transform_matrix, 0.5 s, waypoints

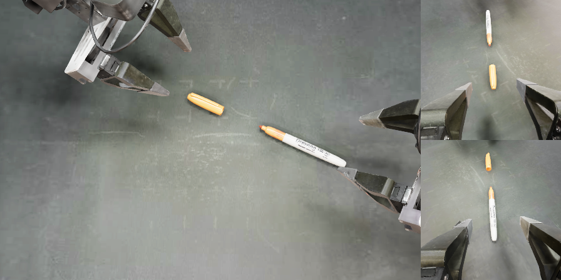R 51 -184 85, 36 75 -55, 91 -42 1, 61. L 151 41 85, -34 -75 -57, -91 41 1, 61. Camera -126 -11 708, 28 0 -96, 2 -100 1
right matrix: 0.223 0.908 0.355 0.051 0.507 -0.419 0.753 -0.184 0.832 0.012 -0.554 0.085; gripper: 0.061
left matrix: -0.227 -0.913 -0.339 0.151 -0.526 0.407 -0.747 0.041 0.820 0.009 -0.572 0.085; gripper: 0.061

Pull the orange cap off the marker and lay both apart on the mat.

right matrix: 0.220 0.908 0.357 0.051 0.508 -0.419 0.753 -0.181 0.833 0.015 -0.554 0.087; gripper: 0.062
left matrix: -0.222 -0.913 -0.343 0.151 -0.521 0.408 -0.750 0.040 0.824 0.012 -0.566 0.085; gripper: 0.062
